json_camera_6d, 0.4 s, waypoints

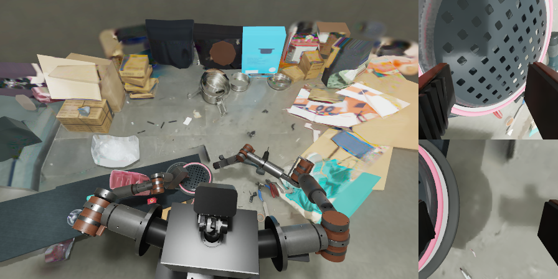R 69 169 1477, -38 24 89, 87 -24 43, 71. L -157 253 1397, 42 21 88, 66 -74 -14, 45. Camera 1540, 2 -57 -82
{"right": {"position": [0.069, 0.169, 1.477], "rotation": [-0.319, -0.941, 0.113, 0.868, -0.243, 0.434], "gripper": 0.071}, "left": {"position": [-0.157, 0.253, 1.397], "rotation": [-0.625, -0.636, 0.453, 0.657, -0.741, -0.135], "gripper": 0.045}}

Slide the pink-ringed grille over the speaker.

{"right": {"position": [0.220, 0.187, 1.515], "rotation": [-0.012, -0.999, 0.045, 0.993, -0.007, 0.117], "gripper": 0.072}, "left": {"position": [-0.053, 0.254, 1.412], "rotation": [-0.861, -0.391, 0.324, 0.482, -0.831, 0.278], "gripper": 0.044}}
